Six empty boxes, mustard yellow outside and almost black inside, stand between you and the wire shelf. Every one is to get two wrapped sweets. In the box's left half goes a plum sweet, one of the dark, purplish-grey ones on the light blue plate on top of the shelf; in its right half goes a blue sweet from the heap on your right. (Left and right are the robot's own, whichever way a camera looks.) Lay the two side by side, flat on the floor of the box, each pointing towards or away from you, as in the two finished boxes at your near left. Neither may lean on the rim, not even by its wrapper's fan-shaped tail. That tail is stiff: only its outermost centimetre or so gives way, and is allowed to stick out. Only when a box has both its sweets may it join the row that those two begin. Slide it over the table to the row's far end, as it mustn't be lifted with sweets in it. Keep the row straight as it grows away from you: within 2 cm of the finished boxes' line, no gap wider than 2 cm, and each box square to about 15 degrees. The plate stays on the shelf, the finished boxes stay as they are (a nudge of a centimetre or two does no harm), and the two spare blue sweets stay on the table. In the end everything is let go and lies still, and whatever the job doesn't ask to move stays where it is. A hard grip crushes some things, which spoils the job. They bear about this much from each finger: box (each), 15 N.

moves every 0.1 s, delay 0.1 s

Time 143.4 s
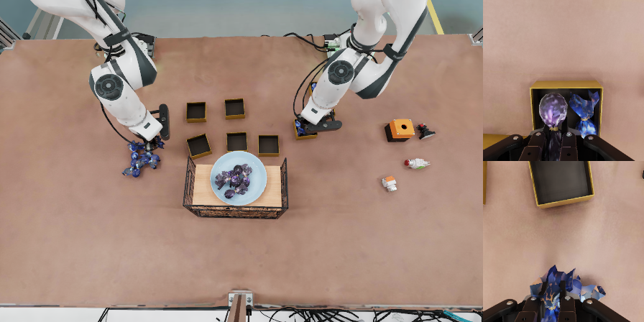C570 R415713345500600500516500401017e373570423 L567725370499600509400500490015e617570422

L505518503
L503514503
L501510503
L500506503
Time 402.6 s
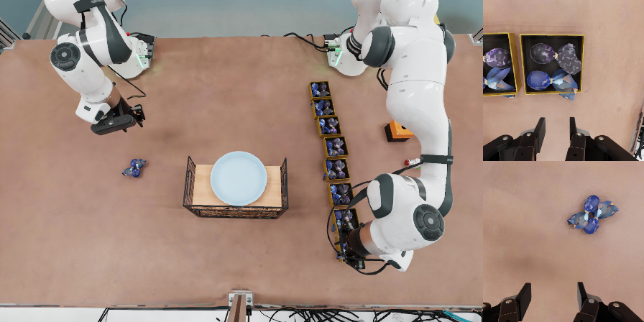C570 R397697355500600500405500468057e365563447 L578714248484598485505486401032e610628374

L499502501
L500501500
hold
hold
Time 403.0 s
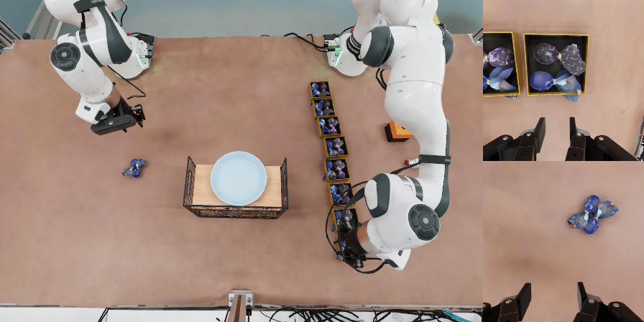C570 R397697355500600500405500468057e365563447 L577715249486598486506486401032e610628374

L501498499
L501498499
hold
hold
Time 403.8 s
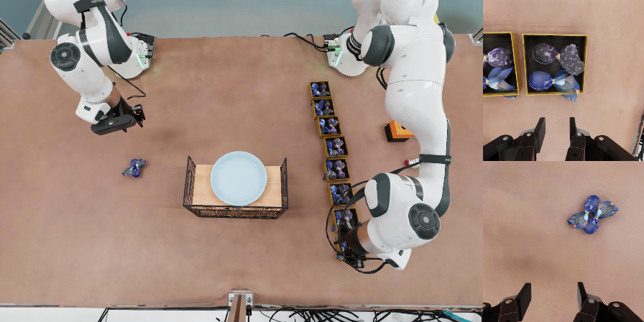C570 R397697355500600500405500468057e365563447 L577715248486598485506486401032e610628375

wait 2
L503500508499508499500
L506500516498515498500
L508499526498522496500
L508497534499526496500
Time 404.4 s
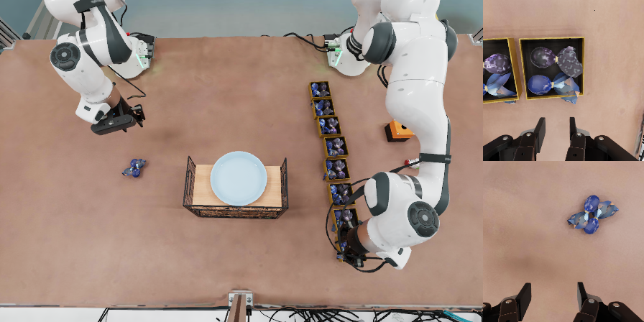C570 R397697355500600500405500468057e365563447 L579716249486598484498483401032e610624375

L507494538499528496500
L507494540499528496500
L508495539499528496500
L508496539499528496500
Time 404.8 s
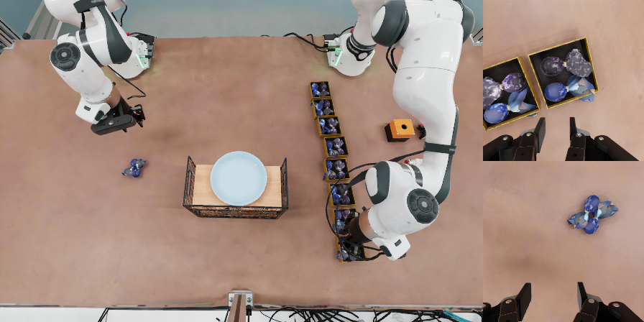C570 R397697355500600500405500468057e365563447 L582715258488598485472483406032e611613379

L508496538499529497500
L508496536499529497500
L509496535498529497500
L509496533498528497500
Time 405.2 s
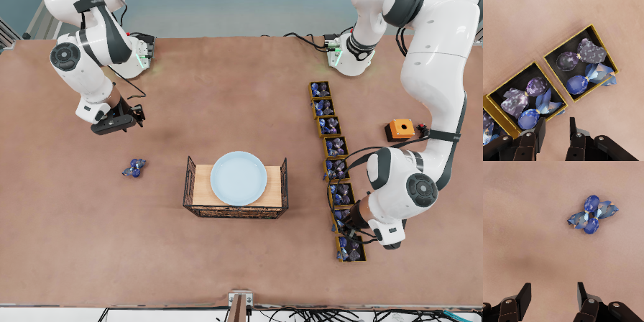C570 R397697355500600500405500468057e365563447 L584715268489599488445484418032e614603384

L509496533498528497500
L509495532498528497500
L509495531498528497500
L509495530498528497500
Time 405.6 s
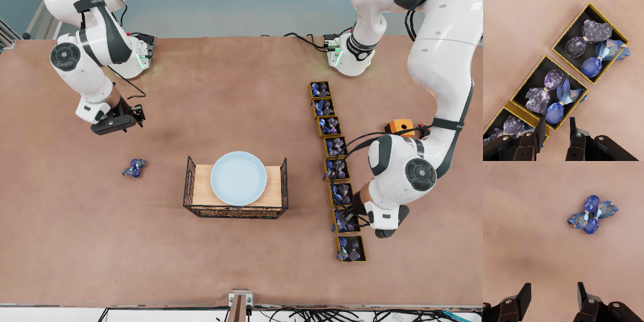C570 R397697355500600500405500468057e365563447 L587715278491599489424486437032e617595389

L510494530498528497500
L510494529498528498500
L510494529498528498500
L511494528498528498500
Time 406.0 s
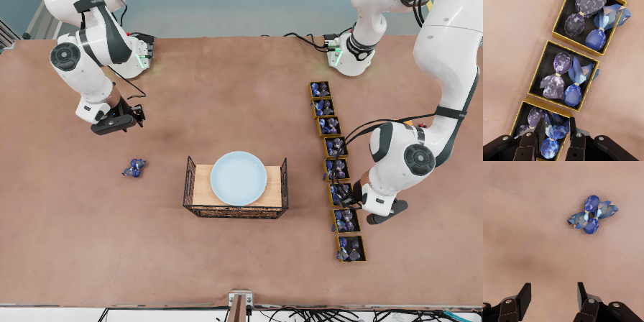C570 R397697355500600500405500468057e365563447 L590715288492599491409489461032e620589393

L511494527498527498500
L510494527498527498500
L510494526498527498500
L510494526498528498500
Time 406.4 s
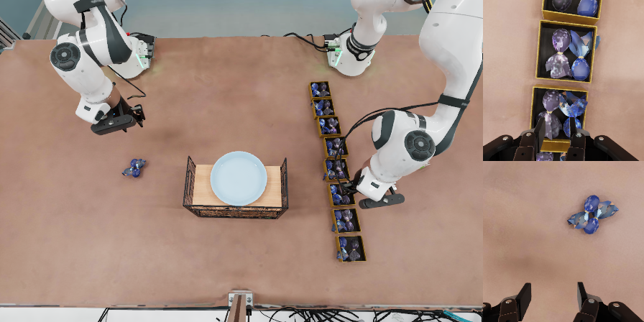C570 R397697355500600500405500468057e365563447 L593715297493599493401492488032e622584398

L510494525498528498500
L510494524498528498500
L510494524498527498500
L510494523498527498500
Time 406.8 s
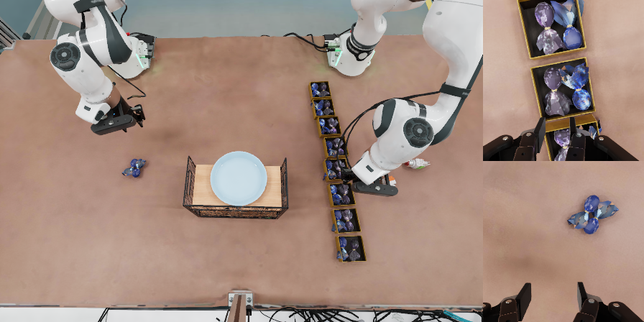C570 R397697355500600500405500468057e365563447 L596715307494600495402495517032e624579403

L511494523498527498500
L511494522498527498500
L511494522498528498500
L510494522498528498500
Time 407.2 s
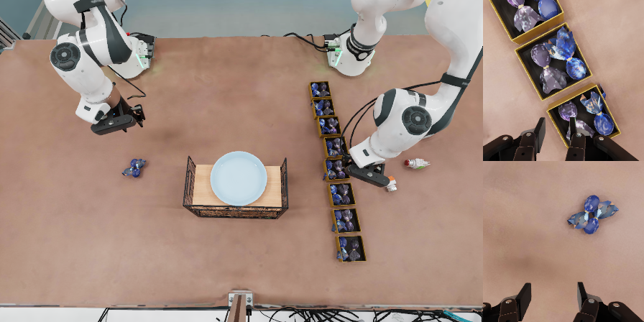C570 R397697355500600500405500468057e365563447 L599716317495600496410497544032e626576408

L510494521498527499500
L510493521498527499500
L511493520498527499500
L511493520498527499500
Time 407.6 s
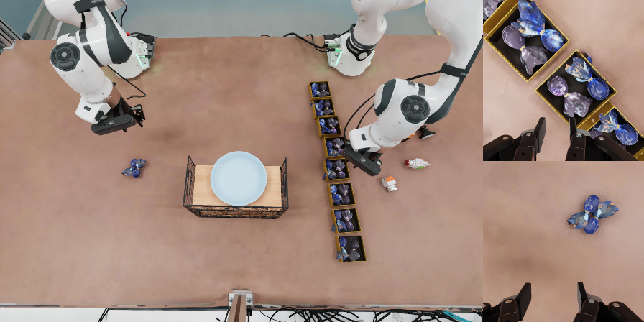C570 R397697355500600500405500468057e365563447 L602717326496600498426499567032e627573413

L510493520498527499500
L510493519498527499500
L509493519499527499500
L509493518499527499500
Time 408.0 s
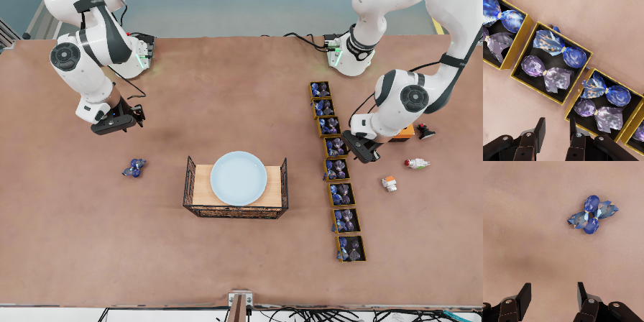C570 R397697355500600500405500468057e365563447 L605718335498600500448499585032e627570419

L506492509498519500500
L505492506498517500500
L504492504498516501500
L503492503498516501500
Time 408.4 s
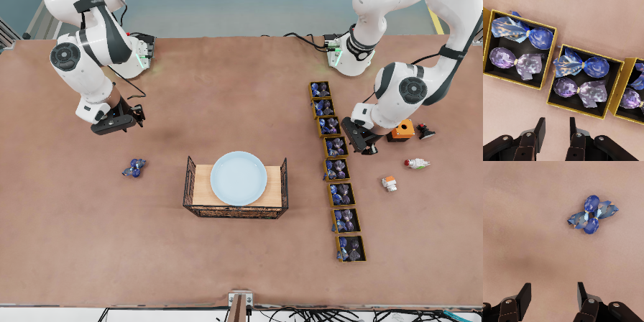C570 R397697355500600500405500468057e365563447 L608719343500600501468499595032e626568423

L502491499498511501500
L501491498498509501500
L500490496498508502500
L499490496498509502500
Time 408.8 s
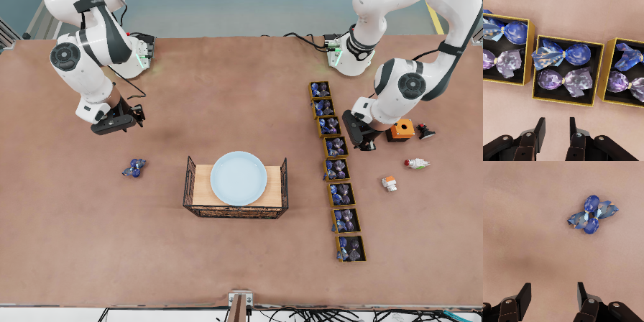C570 R397697355500600500405500468057e365563447 L609720347501600502481498598032e626568425

L499491496498508502500
L499491496498508502500
L498490495498507502500
L498490491497504503500
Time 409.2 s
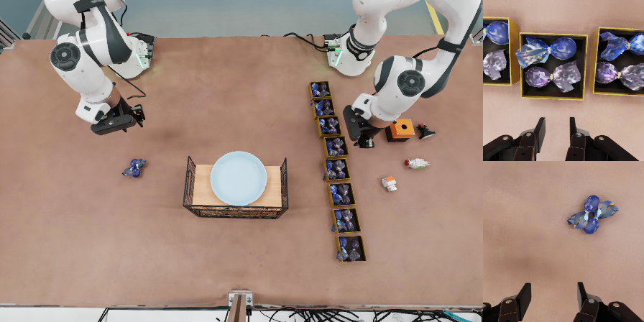C570 R397697355500600500405500468057e365563447 L611720350502600503491498600032e625567427

L497489488497502503500
L496489487497500503500
L495490486498499503500
L495490486498499503500
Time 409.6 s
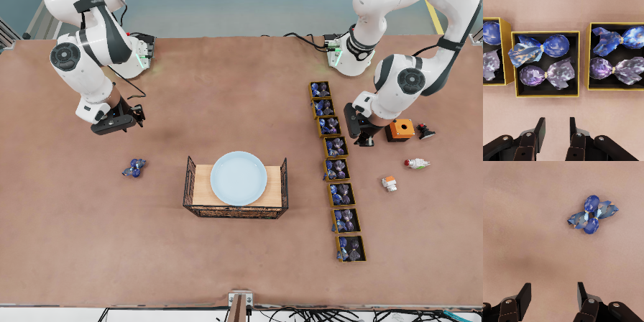C570 R397697355500600500405500468057e365563447 L611720351502600502494498600032e625567428

L496491487498499502500
L497493489
L498496492
L498499495
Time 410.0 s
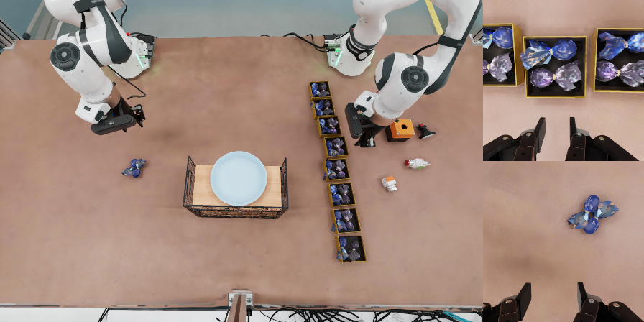C570 R397697355500600500405500468057e365563447 L610718348500600500493500600032e625566429

L499501499
L499502501
L499503501
L499503502
L499503501
L499502501
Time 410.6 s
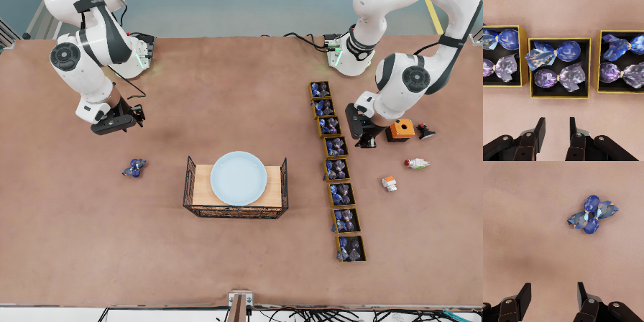C570 R397697355500600500405500468057e365563447 L610717347500600499493501600032e625566429

L499502500
L499502499
L499502499
L499502499
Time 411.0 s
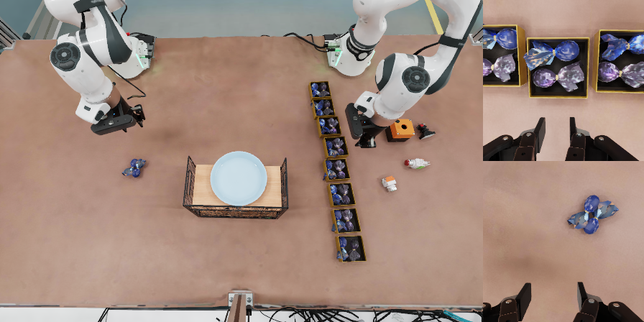C570 R397697355500600500405500468057e365563447 L610717348500600500493500600032e625566429

L499502499
L499506499
L500511499
L500516499
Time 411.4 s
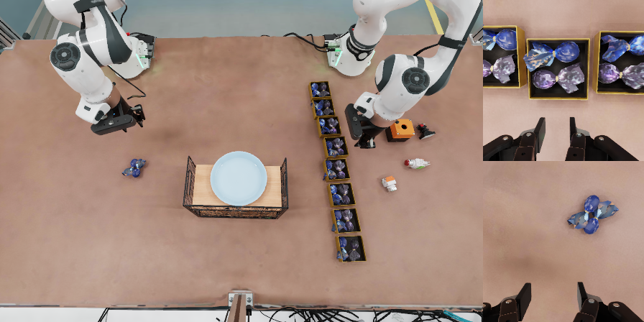C570 R397697355500600500405500468057e365563447 L610718348499600501493499600032e625567428

L501521498
L502523496
L503525496
L502524496
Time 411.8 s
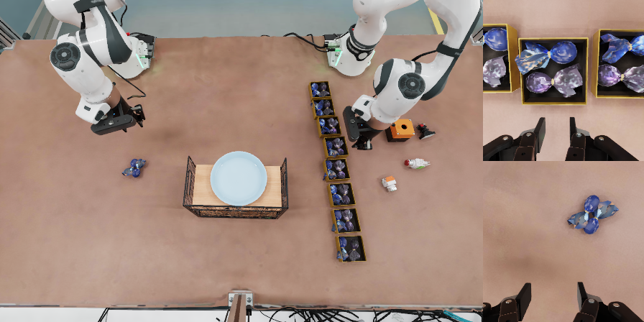C570 R397697355500600500405500468057e365563447 L609723349499600502494498600032e627568423

L501522496
L499515496
L499508496
L495502496497500499500
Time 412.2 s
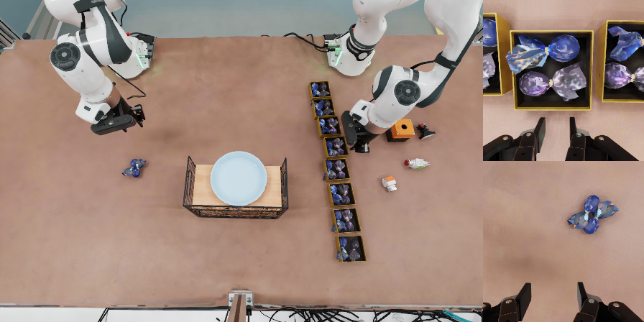C570 R397697355500600500405500468057e365563447 L610729349498600503493497600032e629571417

L493499496497500498500
L489498496497500498500
L486498496497500498500
L486499497497500498500
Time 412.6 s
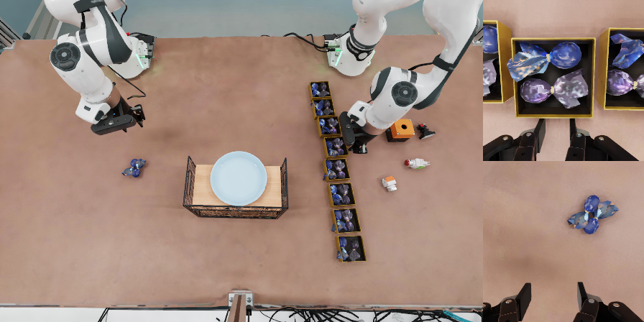C570 R397697355500600500405500468057e365563447 L607729348498600502493498600032e629571416

L487499497
L491500498
L496500498
hold
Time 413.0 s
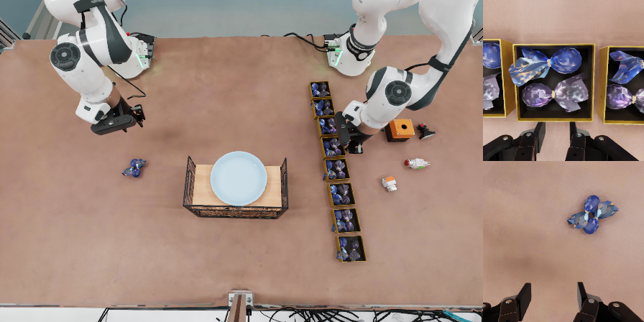C570 R397697355500600500405500468057e365563447 L604729347498600502493498600032e628571416

hold
hold
hold
L504495499
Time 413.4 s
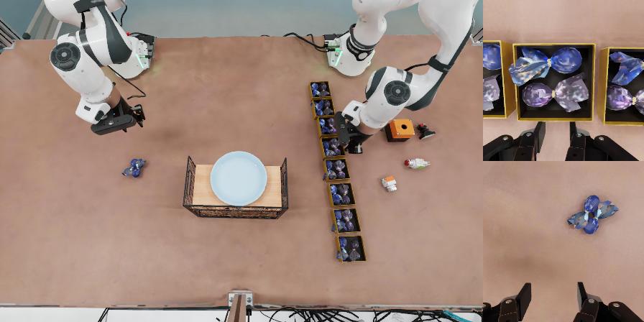C570 R397697355500600500405500468057e365563447 L604729347499600501493499600032e628571416

L507489499
L508475500
L509461500
L509454503
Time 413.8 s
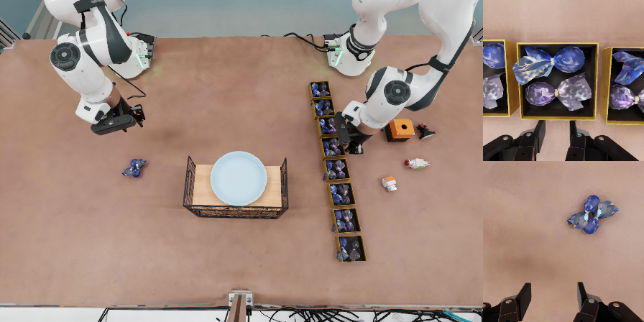C570 R397697355500600500405500468057e365563447 L604727346499600501493499600032e627571417

L509451505
L507462508
L506474510
L505486511
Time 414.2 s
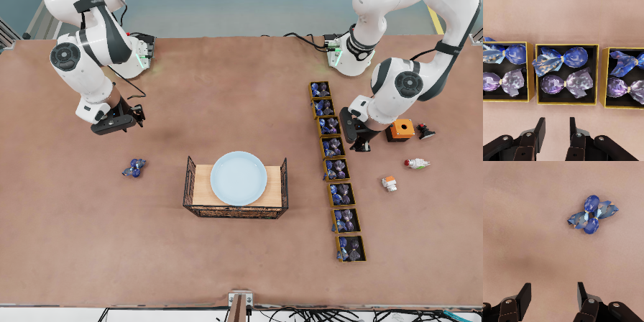C570 R397697355500600500405500468057e365563447 L605717344500600499493501600032e625567426

L505493513
L504496513
L504495513
L504494510
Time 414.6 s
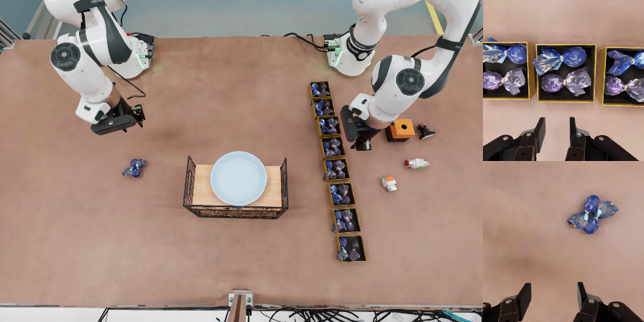C570 R397697355500600500405500468057e365563447 L605716345500600500493500600032e624567428

L504493507
L503494504
L501496502
hold
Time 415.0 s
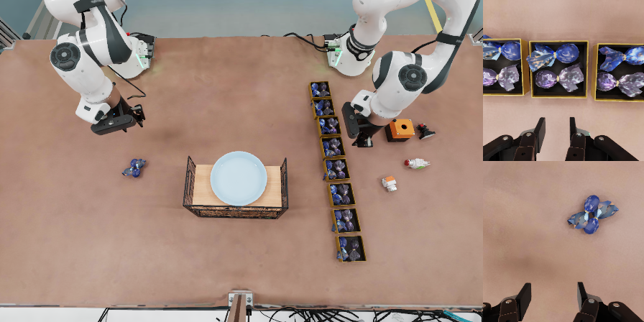C570 R397697355500600500405500468057e365563447 L606714347500600500493500600032e623566431

L499501499
L499503498
L499503498
L499503498
L499503498
L499503498
L499503498
L499503498
L499492499501500501507
L499481500501500501507
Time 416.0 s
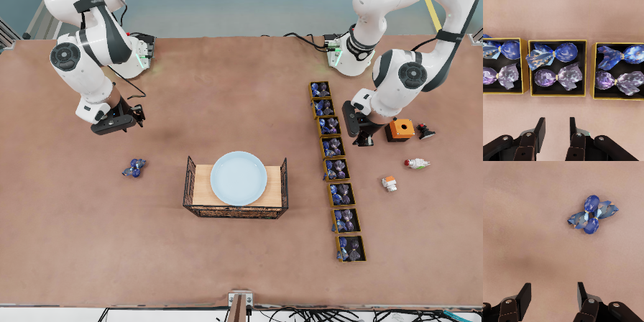C570 R397697355500600500405500468057e365563447 L606714348500600500493500600032e622565433

L499461503500500501517
L500442505499500499510
L501434509498500498517
L501433513497500497508
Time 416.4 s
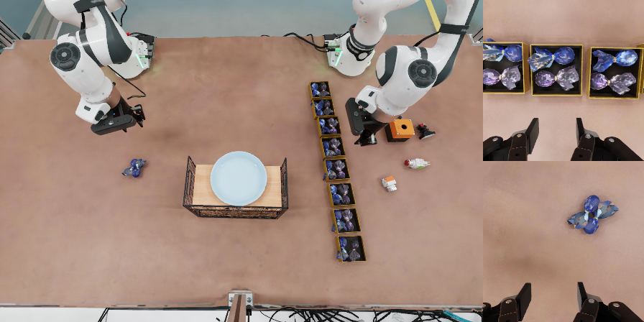C570 R397697355500600500405500468057e365563447 L606707348497600502493497600049e621565438

L500450514497501498511
L501467515
L501484515
L502493516
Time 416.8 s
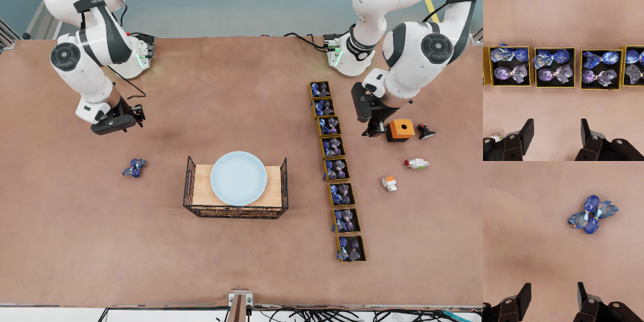C570 R397697355500600500405500468057e365563447 L606693351499600501494499600060e617563452

L501496515
L501495511
L501493508
L501492506
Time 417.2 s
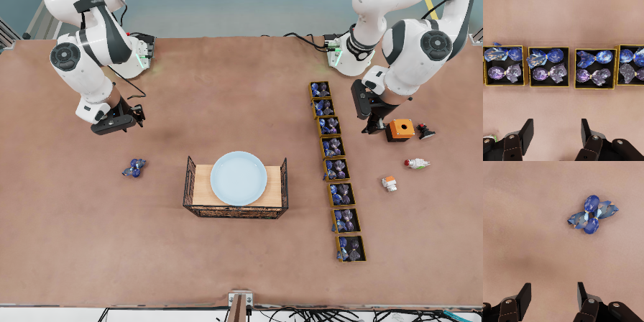C570 R397697355500600500405500468057e365563447 L606694353499600502494498600060e616563454

L501492506
L500492506
L500493505
L501495504
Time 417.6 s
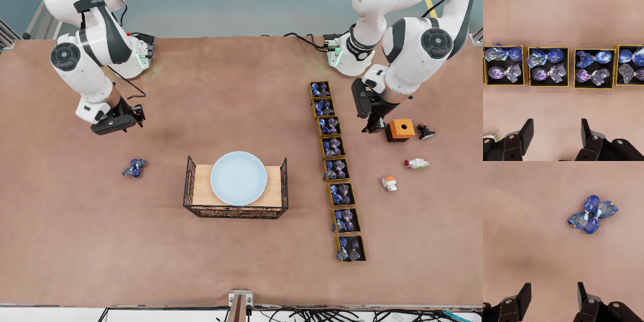C570 R397697355500600500405500468057e365563447 L606693354499600501494499600060e616563456

L501497503
hold
hold
L499502498
